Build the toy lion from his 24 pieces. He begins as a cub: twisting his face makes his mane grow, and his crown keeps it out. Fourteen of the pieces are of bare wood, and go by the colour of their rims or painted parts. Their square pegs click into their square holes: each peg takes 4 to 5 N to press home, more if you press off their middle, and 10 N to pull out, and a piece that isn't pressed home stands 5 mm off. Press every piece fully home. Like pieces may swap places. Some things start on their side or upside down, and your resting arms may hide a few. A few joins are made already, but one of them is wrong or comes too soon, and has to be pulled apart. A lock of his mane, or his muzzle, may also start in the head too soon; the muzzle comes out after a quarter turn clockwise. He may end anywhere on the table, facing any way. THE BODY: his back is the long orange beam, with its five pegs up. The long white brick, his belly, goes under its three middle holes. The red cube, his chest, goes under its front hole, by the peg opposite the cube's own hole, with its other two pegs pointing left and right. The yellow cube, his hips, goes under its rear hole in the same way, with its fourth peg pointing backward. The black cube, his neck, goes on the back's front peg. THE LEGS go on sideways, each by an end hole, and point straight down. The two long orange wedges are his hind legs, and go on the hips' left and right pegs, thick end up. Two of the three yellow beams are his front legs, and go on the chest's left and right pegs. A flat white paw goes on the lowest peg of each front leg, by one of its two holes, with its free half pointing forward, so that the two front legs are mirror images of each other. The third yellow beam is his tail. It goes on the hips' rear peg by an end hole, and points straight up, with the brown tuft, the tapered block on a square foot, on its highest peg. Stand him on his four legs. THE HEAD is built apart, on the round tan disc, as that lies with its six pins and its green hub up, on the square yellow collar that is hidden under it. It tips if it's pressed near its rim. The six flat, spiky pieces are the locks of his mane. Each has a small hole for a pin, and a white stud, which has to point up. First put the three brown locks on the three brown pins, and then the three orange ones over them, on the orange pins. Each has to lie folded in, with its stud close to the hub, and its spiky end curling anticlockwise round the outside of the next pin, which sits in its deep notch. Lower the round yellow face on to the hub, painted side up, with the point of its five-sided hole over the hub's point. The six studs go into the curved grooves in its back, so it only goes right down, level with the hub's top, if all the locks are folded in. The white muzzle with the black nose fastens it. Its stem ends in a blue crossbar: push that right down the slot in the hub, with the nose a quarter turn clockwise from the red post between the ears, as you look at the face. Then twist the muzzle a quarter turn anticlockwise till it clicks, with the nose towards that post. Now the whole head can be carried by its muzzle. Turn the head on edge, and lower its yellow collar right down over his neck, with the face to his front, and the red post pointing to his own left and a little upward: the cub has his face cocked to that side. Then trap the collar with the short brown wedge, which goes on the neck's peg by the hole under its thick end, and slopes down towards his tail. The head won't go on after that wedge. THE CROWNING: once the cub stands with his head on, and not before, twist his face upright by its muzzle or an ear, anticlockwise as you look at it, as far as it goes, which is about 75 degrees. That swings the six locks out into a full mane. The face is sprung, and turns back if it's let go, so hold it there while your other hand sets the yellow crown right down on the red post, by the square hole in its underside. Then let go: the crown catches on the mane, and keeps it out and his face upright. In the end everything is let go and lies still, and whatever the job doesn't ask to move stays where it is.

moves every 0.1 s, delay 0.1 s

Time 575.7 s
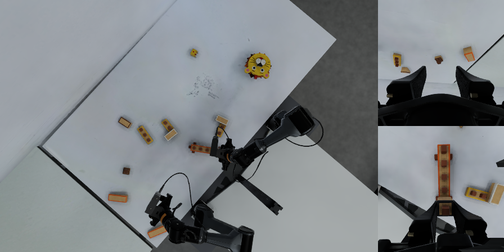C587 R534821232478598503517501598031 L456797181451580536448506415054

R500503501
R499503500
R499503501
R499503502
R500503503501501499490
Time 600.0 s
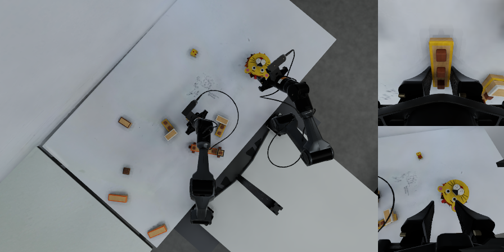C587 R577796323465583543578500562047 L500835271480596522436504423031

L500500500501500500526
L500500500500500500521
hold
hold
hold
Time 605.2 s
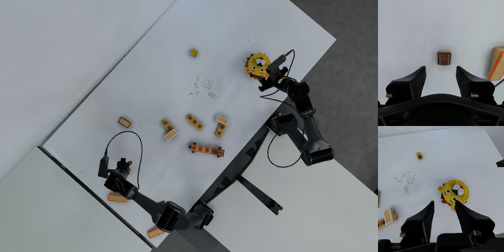C587 R577796323465583543578500562047 L419821208489599507488506401055

L498508495500499496500
L499506496500499496500
L499503497501499497500
L500501498
hold
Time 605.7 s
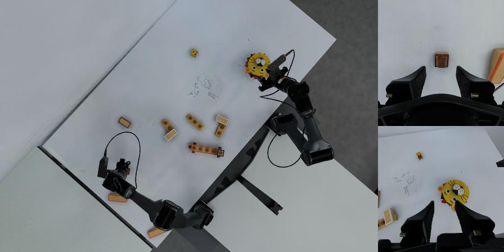C587 R577796323465583543578500562047 L419823207492600506488505401055

hold
hold
L500503499
L500506499
L501508499500499498500
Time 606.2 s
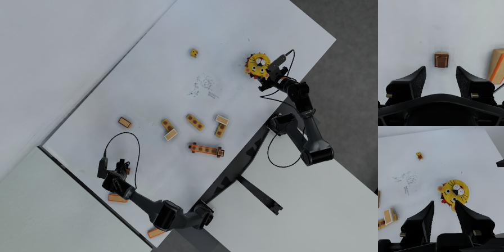C587 R577796323465583543578500562047 L419823207493600507489506401055

L502511499
L502512499
L501512499499500498500
L500512500
L500511500
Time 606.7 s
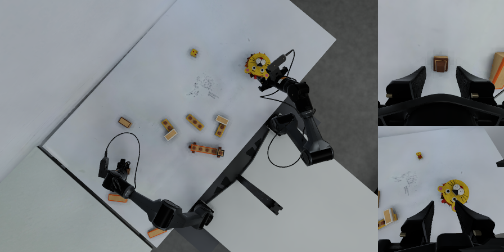C587 R577796323465583543578500562047 L419827206496600506489505401055

L499511500500500499500
L500511500
L500512500
L500509500
L500509500
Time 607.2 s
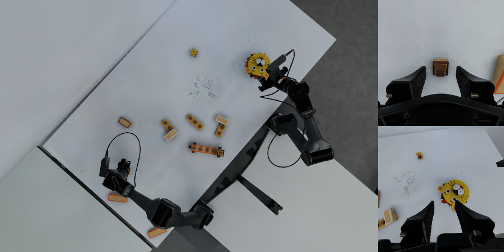C587 R577796323465583543578500562047 L420830206497600505489505401055

L500510500
L500509500
L500510501
L500511501
L500509500
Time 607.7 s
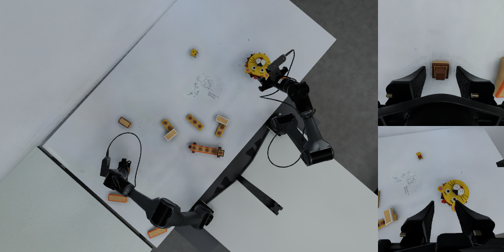C587 R577796323465583543578500562047 L419833206497600505489505401055

L500509500
L500509500
L500508500
L500506500
L500504500
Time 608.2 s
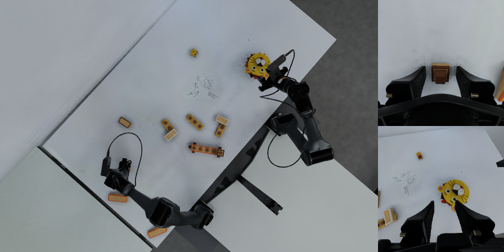C587 R577796323465583543578500562047 L419835206497600505489505401055

L500503500
L500503500
L500503500
L500502500
hold
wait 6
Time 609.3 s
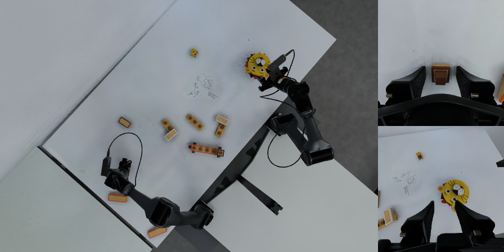C587 R577796323465583543578500562047 L419836206497600505489505401055

L500501500499499499460
L500500500499500499460
L500499500500500500460
L499498500500500500470
L500498500500500500470
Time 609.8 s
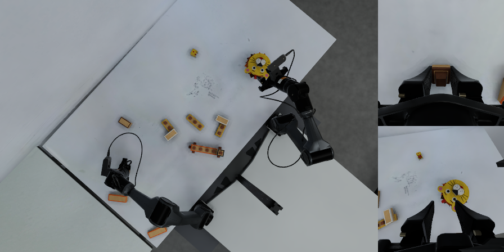C587 R577796323465583543578500562047 L419837206497600505489505401031

L500498500500500500470
L500498500
L500498500
hold
L500498500
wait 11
L503486504500501501490
L507472507500503501490
L518469513499508501490
L529473520499513500490
L529483519498513499490
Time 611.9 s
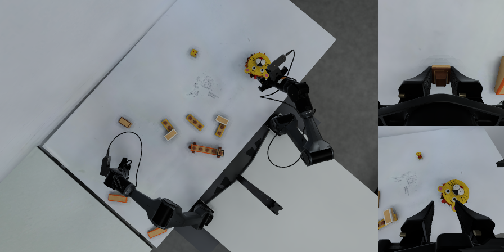C587 R577796323465583543578500562047 L421829209496600506486506401031

L533490517498515499490
L536492516498516499490
L536493515498516499490
L538492515498517500490
L540492514498517500490
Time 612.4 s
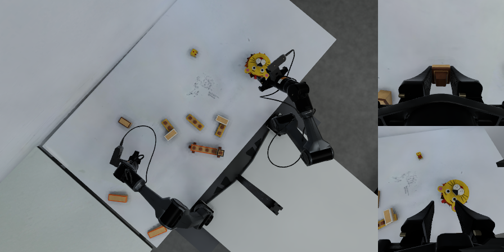C587 R577796323465583543578500562047 L433823217498600507466506406031

L538493512498516500490
L538493510498517500490
L540493509498518500490
L536494506498516500490
L538494505498517500490
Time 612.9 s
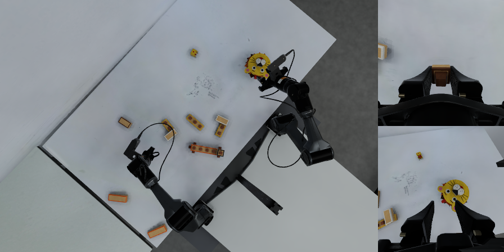C587 R577796323465583543578500562047 L448819224500600508447507416031

L541494503498518501490
L536496501497516501490
L537497500498518501490
L539498499498519501490
L533499498498516501490
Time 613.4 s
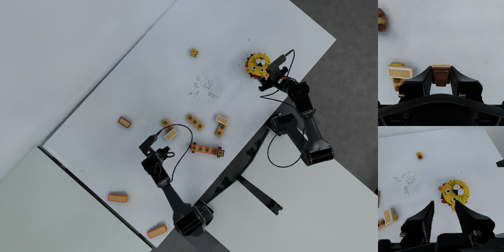C587 R577796323465583543578500562047 L462816227501600508429507430031

L534502497498517501490
L536506495498518501490
L530507495498516501490
L531510494499517502490
L533512493500518502490
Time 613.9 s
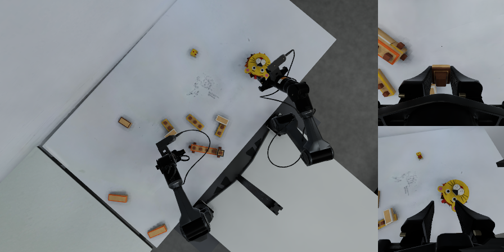C587 R577796323465583543578500562047 L476817226504600506415506447031

L528511494500516502490
L528512492500517501490
L531513489500519502490
L525511491499516502490
L527512488499517502490
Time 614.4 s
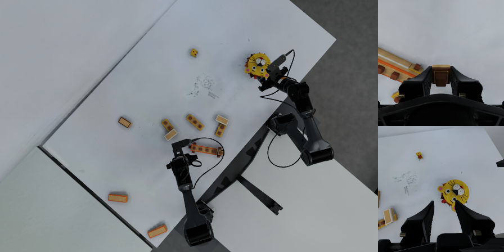C587 R577796323465583543578500562047 L489821224505600505406506467031

L529513485500519502490
L523511487500516501490
L523513485500517501490
L526514482500519501490
L521512485500516502490
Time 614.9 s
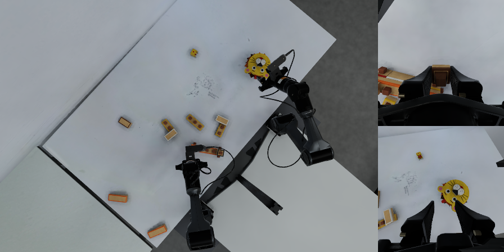C587 R577796323465583543578500562047 L499825219506600503401506488031

L518513484500515502490
L516513484500514502490
L516513484500515501490
L512514487500512501490
L508514491500509501490
